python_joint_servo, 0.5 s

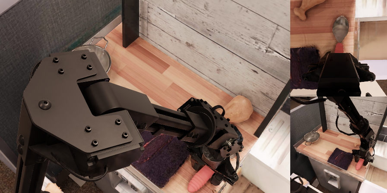R joints -22 22 31 0 36 -20, 278 -110 13, 4 -1 -100, -2 -100 1, 30. Camera 42 -173 619, 39 35 -85, 66 -75 0
arm.servo_j([-0.377, 0.376, 0.534, -0.005, 0.627, -0.357])
arm.gripper.move(0.030)

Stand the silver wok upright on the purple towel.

arm.servo_j([-0.212, 0.192, 0.606, -0.011, 0.756, -0.277])
arm.gripper.move(0.051)
